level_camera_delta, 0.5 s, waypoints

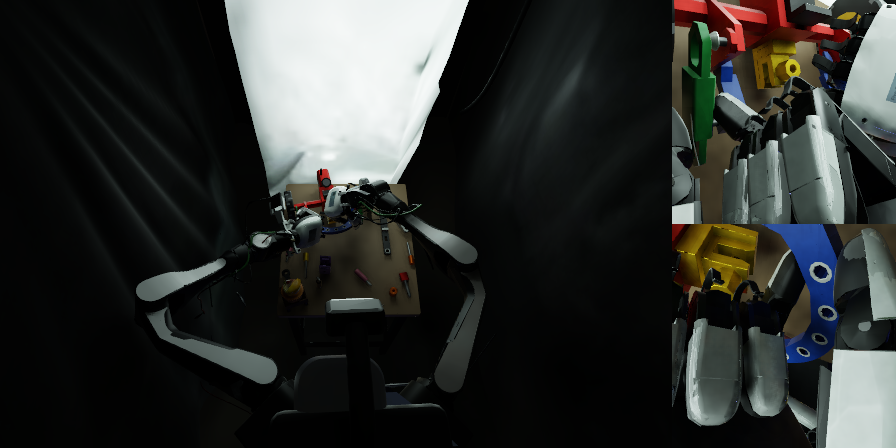R 57 1096 613, 1 86 -52, 77 -34 -55, 21, tips 49 92 60, 51 46 65, 27 74 -2, 39 71 -18, 48 69 -36. L -107 1062 604, -17 87 46, 97 6 25, 11, tips 33 -96 63, 36 -48 70, 25 -74 9, 40 -72 -4, 57 -69 -15. Camera 1163, 1 87 49, 100 -1 0

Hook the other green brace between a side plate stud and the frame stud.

R500500500500500500479t500500500r500500500l500500500 L509517514499503500489t500500500
